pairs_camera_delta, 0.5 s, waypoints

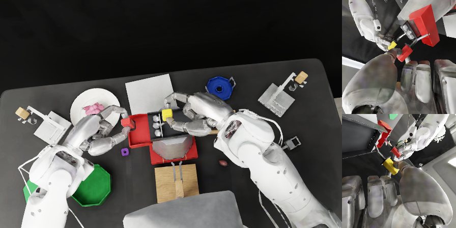R -8 1 815, -86 20 47, 5 95 -30, 15, tips -38 -83 195, -37 -105 194, -19 -77 100, 0 -79 94, 19 -84 81. L -116 25 839, 90 -8 43, -25 -91 34, 15, tips -40 86 193, -39 109 194, -17 76 101, 2 78 95, 21 81 85. Camera 1073, 0 -32 -95

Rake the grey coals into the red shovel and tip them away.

R: position x=-27 y=+3 z=-2 rotation rx=+0.2 ry=+0.0 rz=-0.1 grip=-15 index index_x=+0 index_y=+0 index_z=+0 | L: position x=+0 y=+0 z=+0 rotation rx=+0.0 ry=-0.2 rz=-0.1 grip=-15 index index_x=+0 index_y=+0 index_z=+0
